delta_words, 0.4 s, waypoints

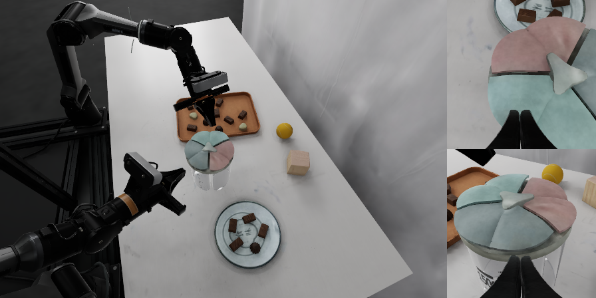R -107 507 276, 60 36 72, 77 0 -64, 0. L -32 493 435, 35 71 -61, -86 -2 -52, 0. Camera 681, 0 82 57, 100 0 0

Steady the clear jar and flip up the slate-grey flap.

R right 9 down 36 away 19 tipaway 0 L right 8 down 18 near 15 ccw 1 tipright 1
